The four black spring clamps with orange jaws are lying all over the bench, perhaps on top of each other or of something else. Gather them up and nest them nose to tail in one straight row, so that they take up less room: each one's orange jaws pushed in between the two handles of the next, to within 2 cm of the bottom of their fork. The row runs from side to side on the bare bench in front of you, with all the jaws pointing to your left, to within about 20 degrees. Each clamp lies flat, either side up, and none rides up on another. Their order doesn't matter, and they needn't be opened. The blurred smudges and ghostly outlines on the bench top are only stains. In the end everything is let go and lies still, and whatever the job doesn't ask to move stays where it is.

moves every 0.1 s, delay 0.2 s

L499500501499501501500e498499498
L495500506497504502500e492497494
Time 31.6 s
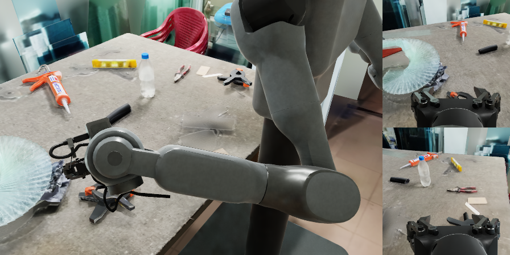C535 R570639593420556520525500597090e651618491 L439634410456565562583501556089e556613359

L489500512493508505500e483494487
L484500518490511508500e474490482
L481499524488515510500e467486478
L481500531486519512500e459481475
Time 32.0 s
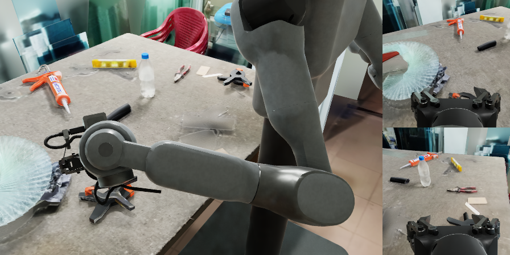C535 R570639593420556520525500597090e651618491 L435634414458567561587512548089e550610354

L480501535485521514500e453475474
L484503538484524515500e448469475
L488505540482527515500e443463477
L493508540481529515500e440457481
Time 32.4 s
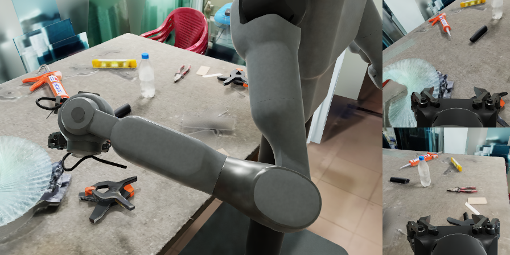C535 R570639593420556520525500597090e651618491 L428634428461572557591537515089e532600345

L499511538482530515500e441451486
L505516533482531515500e442446491
L512520526482532513500e444442497
L517524518482533510500e446439504
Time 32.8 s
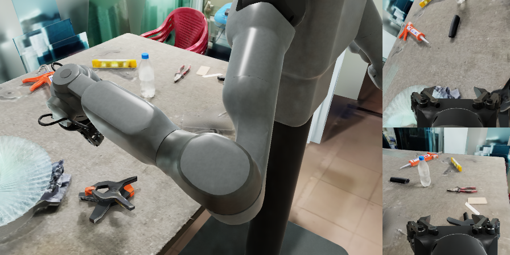C535 R570639593420556520525500597090e651618491 L427639443467578553576555466089e508581339

L520526507482532508500e451438510
L521526495482530507500e457438515
L522525485483528504500e463440519
L522524477483525501500e469445523
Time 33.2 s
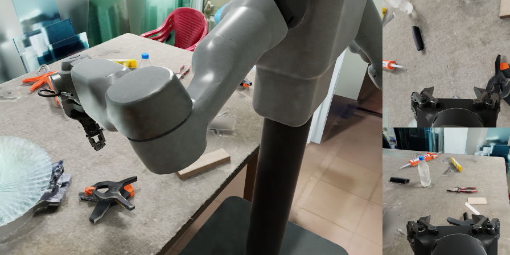C535 R570639593420556520525500597090e651618491 L435648447478587545542550424089e488557342

L517520469484521501500e476450524
L514515468486519500500e481455524
L513512466487516499500e486461522
L507506471490512499500e490469519
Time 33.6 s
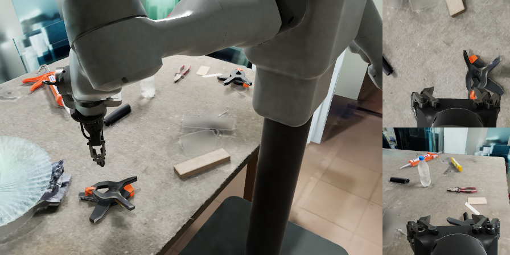C535 R570639593420556520525500597090e651618491 L443656436490595530513531406089e477536351

L505503478492508499500e493477515
L502502486495504499500e496487509
L501501494e499495504
L501502497
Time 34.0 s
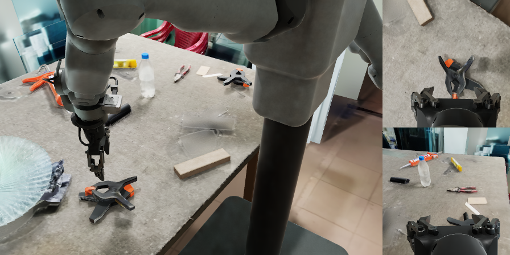C535 R570639593420556520525500597090e651618491 L445657427494598520501520402089e474526357

hold
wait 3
L502512502499500501500
L503524505497499502500
L504518504
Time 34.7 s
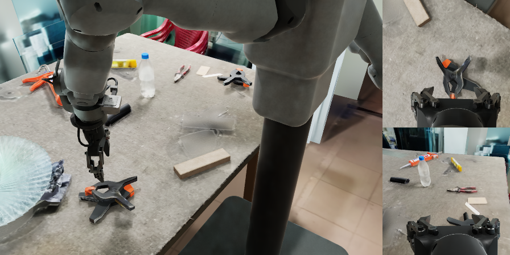C535 R570639593420556520525500597090e651618491 L445659427494598519501519402089e473525358

L503516503498499501500
L500517503
L503518503498499501500
L501514502
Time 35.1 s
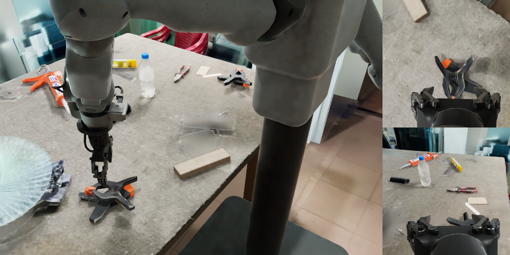C535 R570639593420556520525500597090e651618491 L446667429492598516502517401089e467529363

L502511503
L501510501499499501500
L500508501
L501506501499500501500
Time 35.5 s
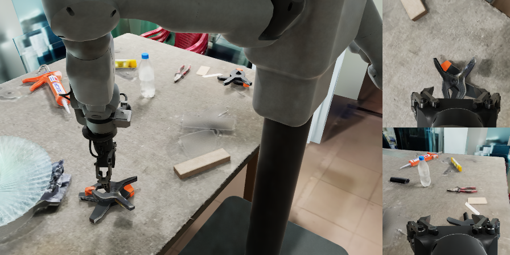C535 R570639593420556520525500597090e651618491 L446672430490598514503515401089e464530368

L500506501
L501505501499499500500
L500505501
L500505501499500501500
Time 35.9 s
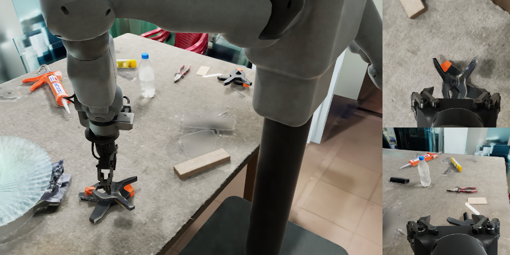C535 R570639593420556520525500597090e651618491 L447674431489598513503514401089e462531371

L500503500
hold
hold
hold
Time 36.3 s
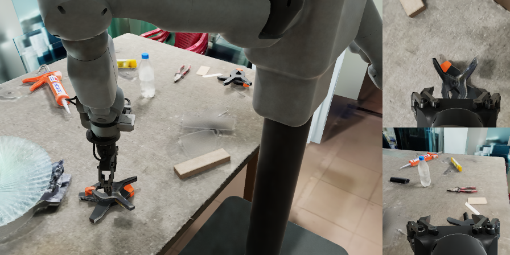C535 R570639593420556520525500597090e651618491 L447676431488599512503513401089e460532373

L502509501
L503517502499499500500
L502519500
L499516501
L498513500
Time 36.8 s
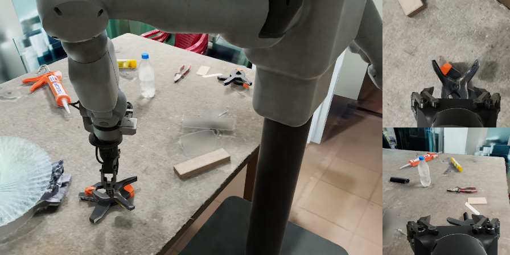C535 R570639593420556520525500597090e651618491 L448680432488599512504512401089e458534376

L498511500
L499506500500500500463
L499502499500500500463
L499500500500500500473
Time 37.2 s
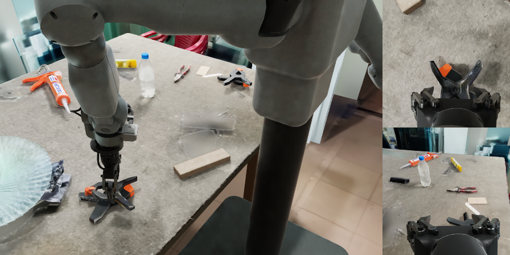C535 R570639593420556520525500597090e651618491 L448685432488599512504512401080e456536379

L499500500500500500485
L500500500500500500485
L500500500500500500485
L500493500
L500486500
L499473501
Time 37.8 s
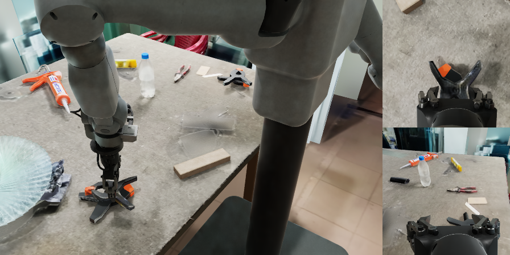C535 R570639593420556520525500597090e651618491 L448684431489599512504512401068e457535378

L499464501
L499476502
L500491502
hold
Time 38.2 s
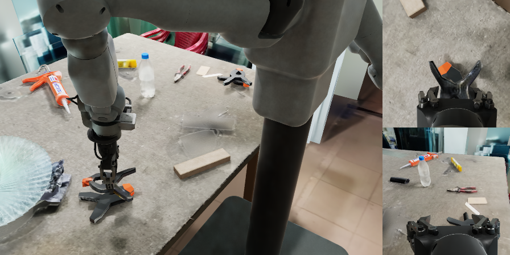C535 R570639593420556520525500597090e651618491 L447674432488599512504512401068e460531373

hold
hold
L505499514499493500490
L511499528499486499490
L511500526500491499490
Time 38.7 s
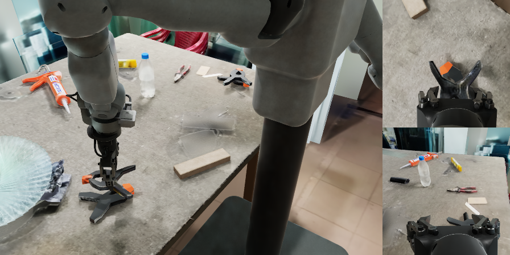C535 R570639593420556520525500597090e651618491 L448674433488599510509511401068e460531374

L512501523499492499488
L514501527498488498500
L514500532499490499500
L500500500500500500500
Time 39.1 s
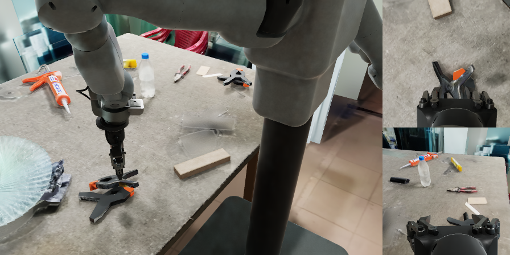C535 R570639593420556520525500597090e651618491 L452673443488599508523510403053e457532381

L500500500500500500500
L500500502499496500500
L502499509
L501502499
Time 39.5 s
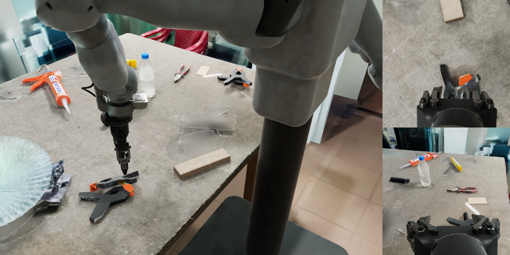C535 R570639593420556520525500597090e651618491 L453672449487599507529510405053e455533385

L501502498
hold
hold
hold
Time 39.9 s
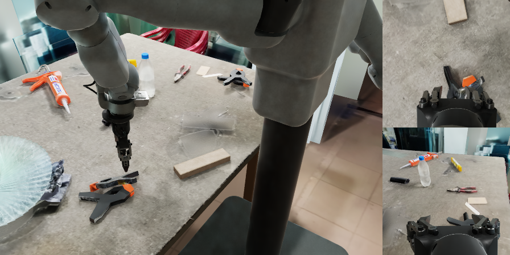C535 R570639593420556520525500597090e651618491 L453673448488599506529510405053e454533388

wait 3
L497501500495501496537
L494503499489503492537
L487503503488503492527
L487504502487503492509
L488504501486503492500
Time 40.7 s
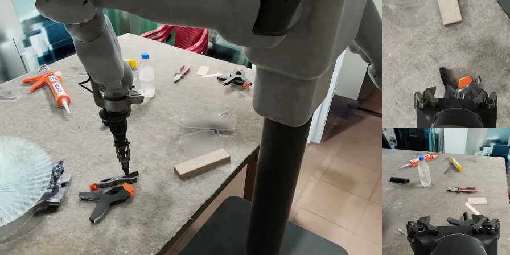C535 R570639593420556520525500597090e651618491 L453674448496600496527497404084e452533394

L488504502487503492500
L487504501487502492500
L487505500486502492500
L490503503492502496500
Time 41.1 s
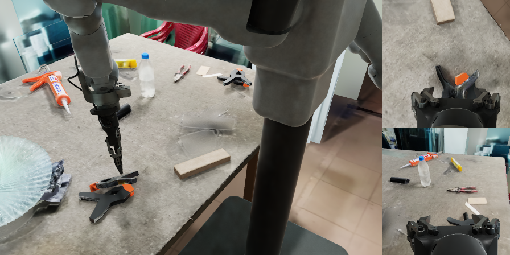C535 R570639593420556520525500597090e651618491 L450675447510596473520472406089e449537413

L491503502494501497500
L494502499492501496500
L493504502491502496500
L493503502492502496500
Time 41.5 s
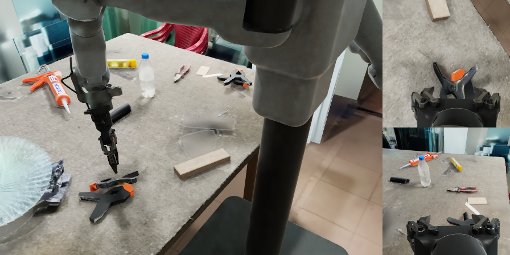C535 R570639593420556520525500597090e651618491 L447676447516591461515459410089e449543424

L493503501492502496500
L493503501492501496500
L495502502494501497500e507510527
L496501501e505502518
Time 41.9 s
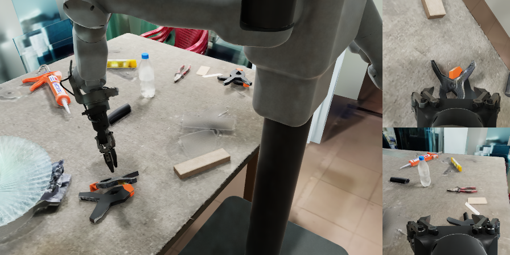C535 R570639593420556520525500597090e651618491 L445677448521584449510447416089e451549433

L495500499
L496499500
L497499501
L498499501
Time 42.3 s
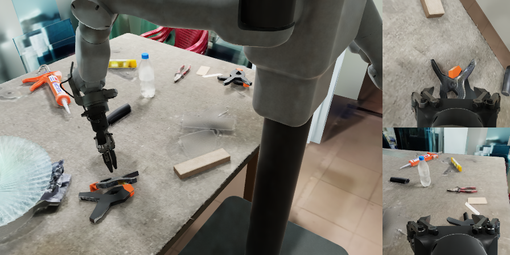C535 R570639593420556520525500597090e651618491 L445677448521582447509444417089e452551439

L498499501
hold
hold
hold
hold
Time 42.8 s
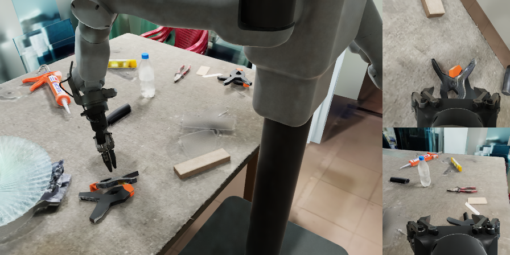C535 R570639593420556520525500597090e651618491 L444677448521582447509445417089e452551439

L503507496499501501493
L507515492499502503493
L510517490499501501495
L511515489
L506512491e502504507
L505510492e503502508
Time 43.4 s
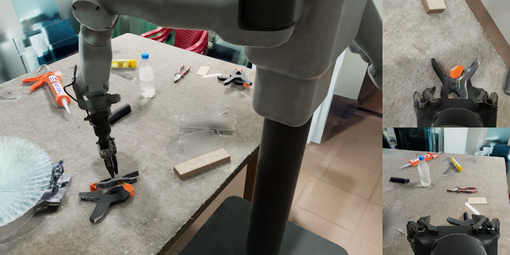C535 R570639593420556520525500597090e651618491 L446682445519583447509445417083e452552439

L502505495499501500470
L502502498499501500470
L503501499499501500479
L503501499499500500485
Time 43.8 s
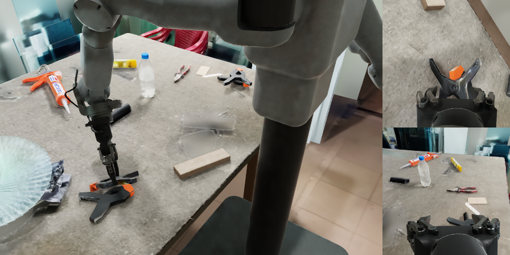C535 R570639593420556520525500597090e651618491 L446685444519583447509445417068e453553441

L502501499500500500485
L502501499500500499485
L502494499
L501487499
L500473501
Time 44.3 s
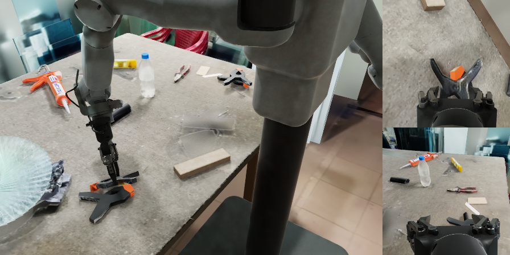C535 R570639593420556520525500597090e651618491 L447684443519582446509444418068e452551440

L499463501
L499475501
L500491501
hold
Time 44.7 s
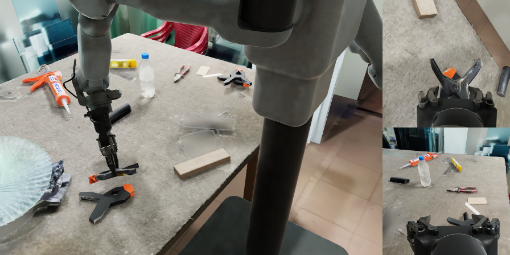C535 R570639593420556520525500597090e651618491 L447674443519582447509444417068e452545438

hold
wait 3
L503499513504494503490
L508499526509489505490
L510498533511487506490
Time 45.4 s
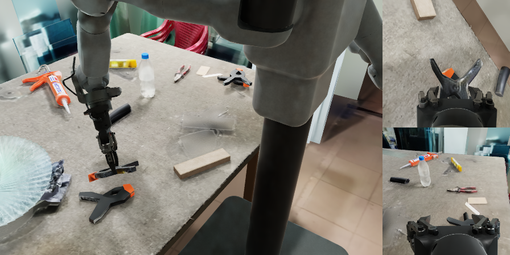C535 R570639593420556520525500597090e651618491 L448674445519583448512445417068e452542437

L511498533510487506490
L511499533510487506490
L511499533510487506490
L511498532510487507490
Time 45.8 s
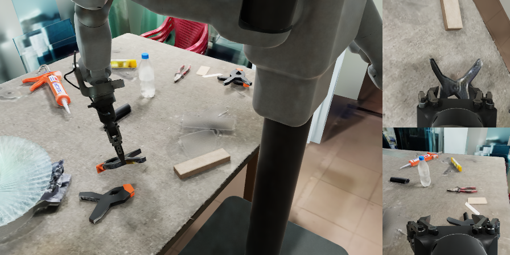C535 R570639593420556520525500597090e651618491 L452674458520592465534460415068e451538433

L511498533509487508490
L512499533508487508490
L512501533508487508490
L512503532508487509490
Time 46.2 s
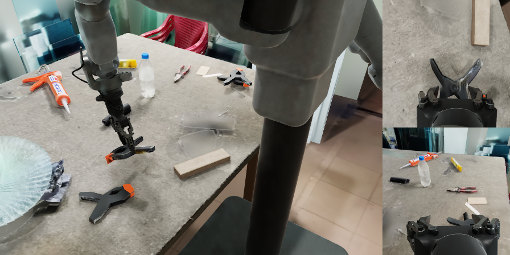C535 R570639593420556520525500597090e651618491 L455674471514597480554476420068e451535429

L512504531507487509490
L513509530506488509490
L512514525505489508490e501508513
L511511516503493505490e503503516
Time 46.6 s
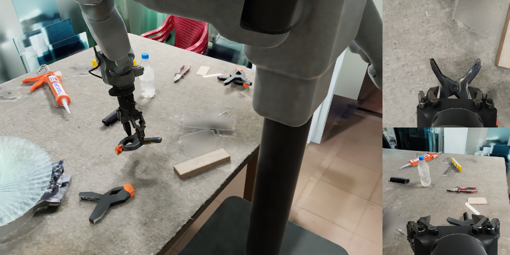C535 R570639593420556520525500597090e651618491 L458675484502600492572493431068e451536430

L505512507501496504490
L502515503501496504490
L504516503501496503490
L503513504501497502490e504499517
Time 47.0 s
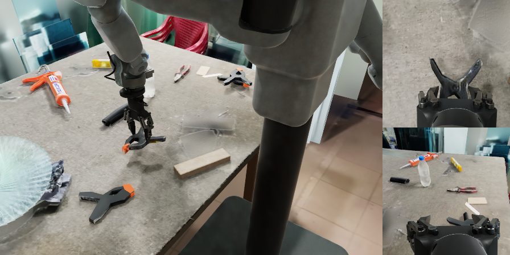C535 R570639593420556520525500597090e651618491 L460680489495600495578501437068e451538434

L502507503e506491520
L497504500
L495505501
L499507502
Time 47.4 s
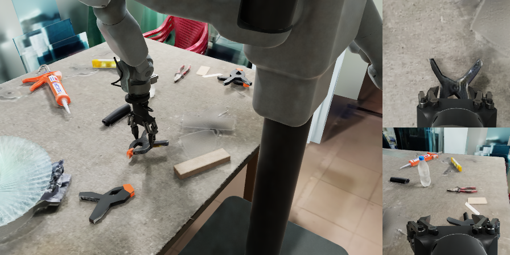C535 R570639593420556520525500597090e651618491 L462684490494600495580502439068e452539438

L500507501e504497513
L500507500e505495514
L497505500
L496504501
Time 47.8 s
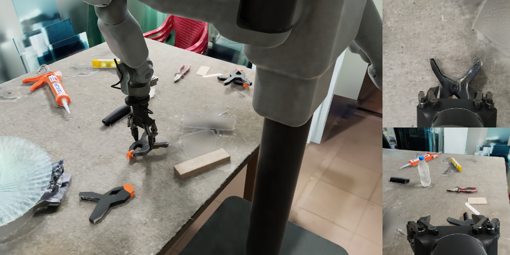C535 R570639593420556520525500597090e651618491 L462686490494600495579502439068e453539441

L499503502
L500502501
hold
hold
